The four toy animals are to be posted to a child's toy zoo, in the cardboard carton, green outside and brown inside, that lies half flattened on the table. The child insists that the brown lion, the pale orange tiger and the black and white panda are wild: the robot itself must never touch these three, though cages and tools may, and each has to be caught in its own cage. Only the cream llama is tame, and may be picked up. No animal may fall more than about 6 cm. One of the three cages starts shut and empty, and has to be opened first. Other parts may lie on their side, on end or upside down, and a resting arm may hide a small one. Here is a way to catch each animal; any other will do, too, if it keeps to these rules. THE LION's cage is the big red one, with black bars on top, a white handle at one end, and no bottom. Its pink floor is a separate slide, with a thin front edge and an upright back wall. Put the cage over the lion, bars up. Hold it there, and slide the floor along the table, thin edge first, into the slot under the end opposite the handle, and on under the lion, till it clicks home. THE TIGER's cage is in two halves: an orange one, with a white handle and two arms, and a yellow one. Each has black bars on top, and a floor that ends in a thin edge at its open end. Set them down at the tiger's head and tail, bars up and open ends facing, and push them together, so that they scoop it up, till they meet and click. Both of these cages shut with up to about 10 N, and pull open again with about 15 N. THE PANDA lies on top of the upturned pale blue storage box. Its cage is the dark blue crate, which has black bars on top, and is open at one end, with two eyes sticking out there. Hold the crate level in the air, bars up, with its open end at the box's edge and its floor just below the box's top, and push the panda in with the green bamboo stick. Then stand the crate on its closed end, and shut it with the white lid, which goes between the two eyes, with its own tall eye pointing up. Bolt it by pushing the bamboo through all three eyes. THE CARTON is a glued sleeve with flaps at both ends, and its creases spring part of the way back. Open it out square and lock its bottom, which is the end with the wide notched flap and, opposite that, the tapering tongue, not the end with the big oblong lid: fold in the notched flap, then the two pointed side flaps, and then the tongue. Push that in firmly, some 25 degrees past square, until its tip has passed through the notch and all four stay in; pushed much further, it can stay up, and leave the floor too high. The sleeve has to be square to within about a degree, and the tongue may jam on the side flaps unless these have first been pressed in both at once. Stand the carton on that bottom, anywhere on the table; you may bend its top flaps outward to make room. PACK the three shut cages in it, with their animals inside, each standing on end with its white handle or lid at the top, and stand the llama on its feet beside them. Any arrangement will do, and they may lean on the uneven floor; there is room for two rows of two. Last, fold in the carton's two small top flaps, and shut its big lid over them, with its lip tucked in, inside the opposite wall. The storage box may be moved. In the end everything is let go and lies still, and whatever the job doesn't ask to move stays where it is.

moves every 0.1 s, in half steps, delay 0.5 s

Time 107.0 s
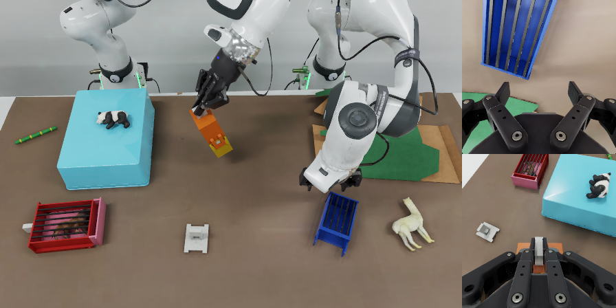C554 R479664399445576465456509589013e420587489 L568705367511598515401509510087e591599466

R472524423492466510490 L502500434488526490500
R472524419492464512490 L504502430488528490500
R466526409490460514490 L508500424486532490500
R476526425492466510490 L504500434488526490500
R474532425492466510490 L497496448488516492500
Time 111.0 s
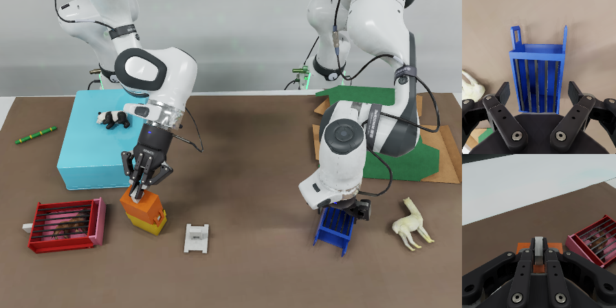C554 R446680348467555423409503541013e410587481 L573707349523597501411521541087e590606458

R500506502
R500506502
R500506502
R500506502500500500526
R500506502500500500526
R500506502500500500526
R498500502500500502516
R494486500498502502505
R494478500
R494478500
R494480502
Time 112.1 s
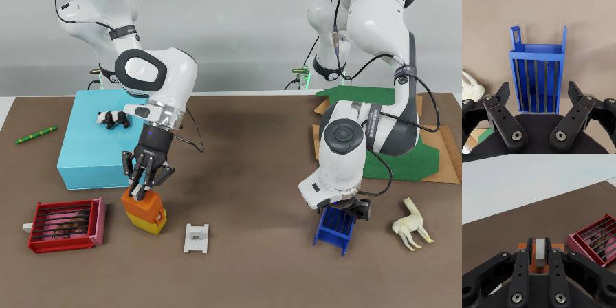C554 R447683348468556424408502540034e410587481 L573707349523597500411521541087e590606458

R494484504
R494488506
R496492506
R498496508
R509482530
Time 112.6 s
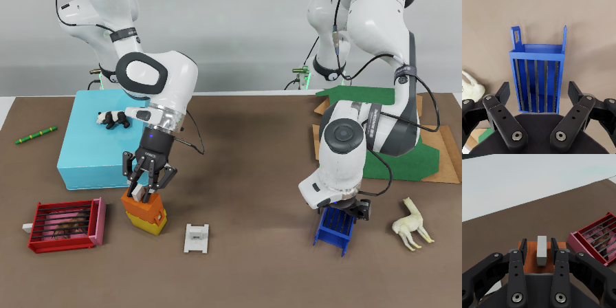C554 R447682348468556423408503540039e410587480 L573707349523597500411521541087e590606458

R519470554
R526456577
R528450593
R490468590510504494500
R450488581514506490500
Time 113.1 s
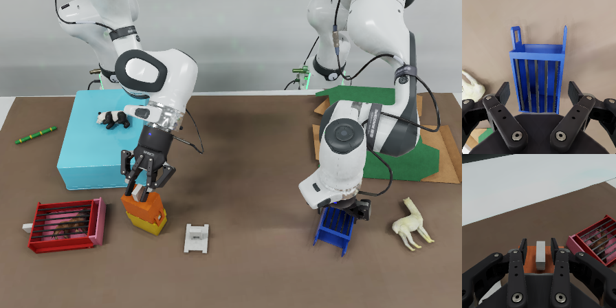C554 R447680347467555423409503541039e410587482 L573707349523597500411521541087e590606458

R416508568520510487500
R423516550518508486500
R425518546518506484500
R427520548520506483500
R421520554523506481500
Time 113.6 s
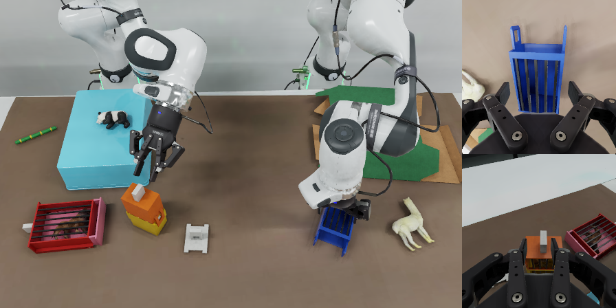C554 R450672359467555424409504542039e406584491 L573707349523597501411521541087e590606458

R439516544516504482500
R437514546516504482500
R433516550517506480500
R425520554521506479500
R441516542514504482500
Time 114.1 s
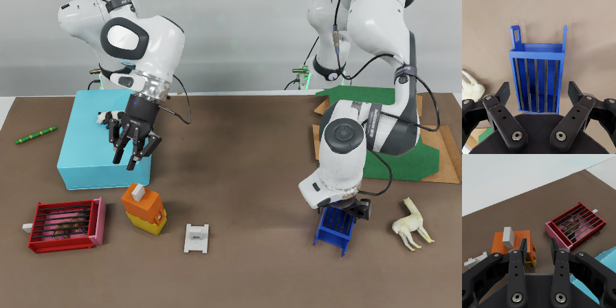C554 R435674366466565433413504549039e400582500 L573707349523597501411521541087e590606458

R439516544515504480500
R439520546515506480500
R431524550519506478500
R445518541515504480500
R443516543513504480500
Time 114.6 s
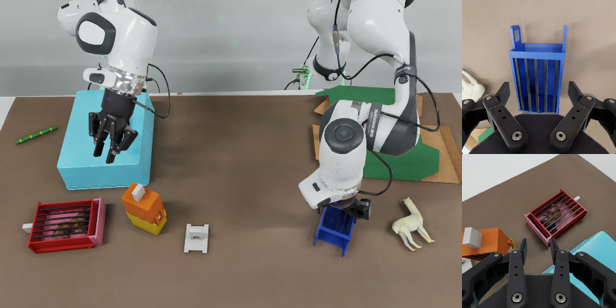C554 R421676373467574441416506554039e394581507 L573707349523597501411521541087e590606458

R441518544513506478500
R431520548517506476500
R445516539513504480500
R443516541513504480500e477508537
R441518542513506480500
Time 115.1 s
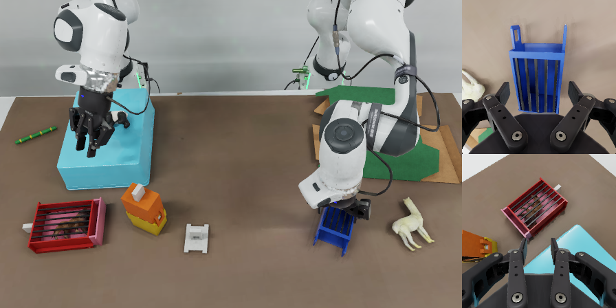C554 R408679380470582451420507559039e388581513 L573707349523597501411521541087e590606458

R431522546517508480500
R443516537512506482500
R439516538512508482500
R437516540515508480500
R429520544517510478500
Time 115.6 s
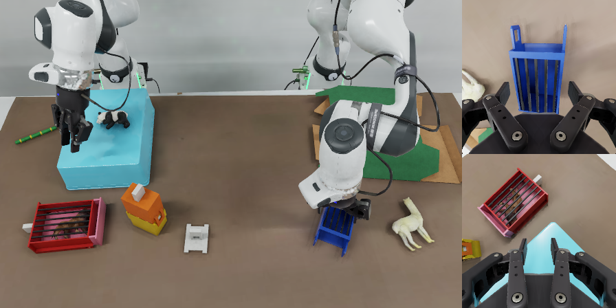C554 R394683387477589461424508564039e383582518 L573707349523597501411521541087e590606458

R443514535512506482500
R443514535510506482500
R441516536512508482500
R431518540515510480500
R443512531512508482500
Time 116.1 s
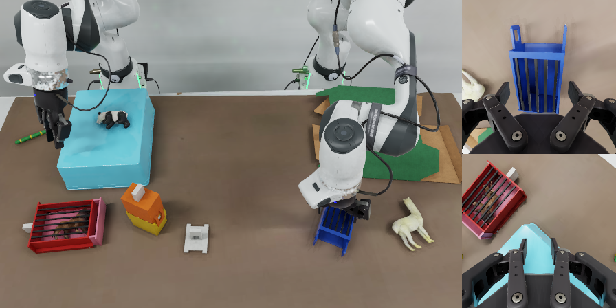C554 R382687393482594471428508569039e381583521 L573707349523597501411521541087e590606458

R439514526512508482500
R437516526513508480500
R427522530515510480500
R442516519512508484500
R438522518512508486500
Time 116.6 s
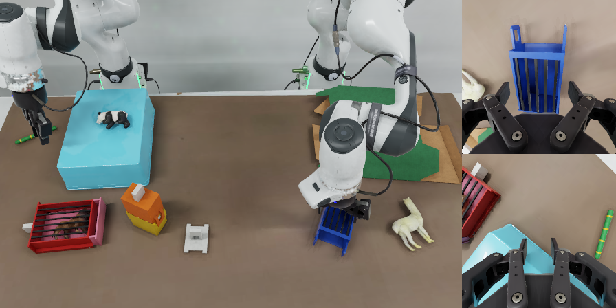C554 R368692401489598481433507574039e377584523 L573707349523597501411521541087e590606458

R436530518514510486500
R425538522518510484500
R436534512516508488500
R432534510516510488500e520486422
R430536510516510488500
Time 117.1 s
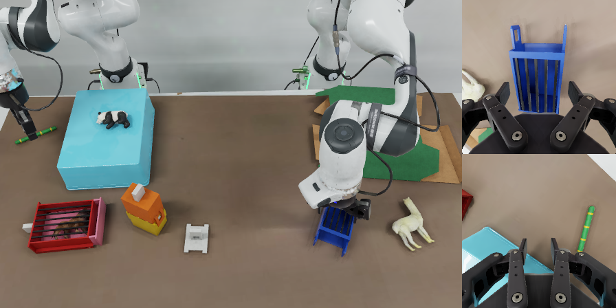C554 R357696408498599490438507578039e375585522 L573707349523597501411521541087e590606458

R422540514518510488500
R426534512516508492500
R430530508516508494500
R440524502514508496500
R446520501512506496500
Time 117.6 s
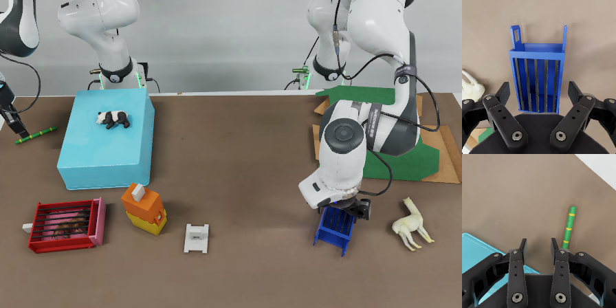C554 R349701414507600497442506581039e375584518 L573707349523597501411521541087e590606458

R448518499510506498500
R452514497508504498500
R456510495508504500500
R460508495506504500500
R462506493506502500500
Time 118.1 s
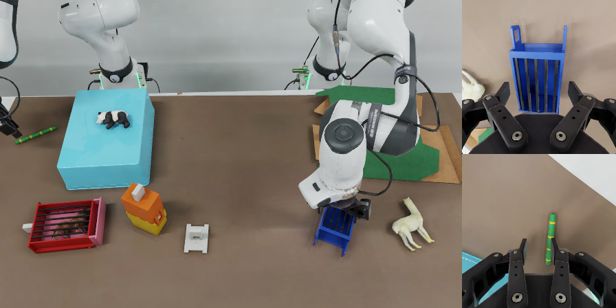C554 R338708419515599506447503584039e378583506 L573707349523597501411521541087e590606458

R464506493506502500500
R464504493506502500500
R466502491
R470500489
R474498487
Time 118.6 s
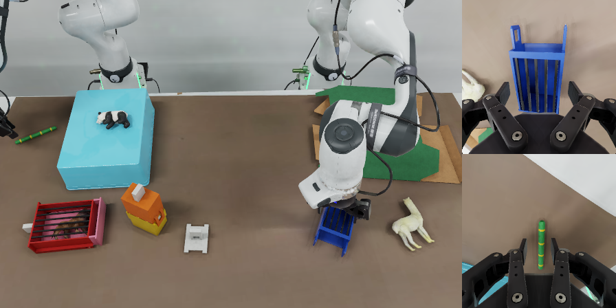C554 R334710421518598509448501585039e380583498 L573707349523597501411521541087e590606458

R478496487
R480496487
R482496490
R486498492
R494500496
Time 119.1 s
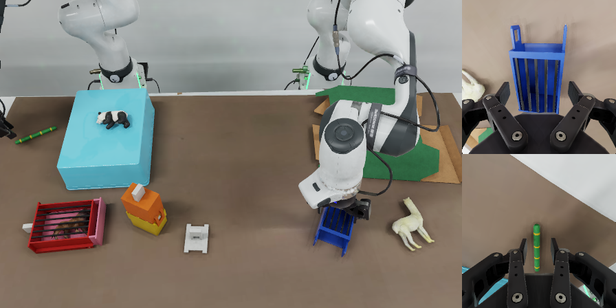C554 R332711422519598512448499586039e383583493 L573707349523597501411521541087e590606458

hold
hold
hold
hold
hold
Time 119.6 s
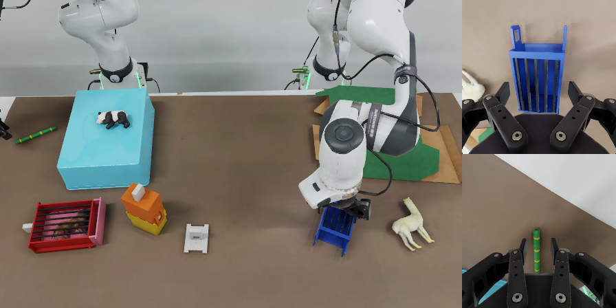C554 R330711420517598512449499586039e384584490 L573707349523597501411521541087e590606458

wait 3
R506514502 L504508500
R508528502 L508518498
R510544506 L510528498
R506556510 L512534496
R498550508 L510530492
R496552508502500508500 L508530490
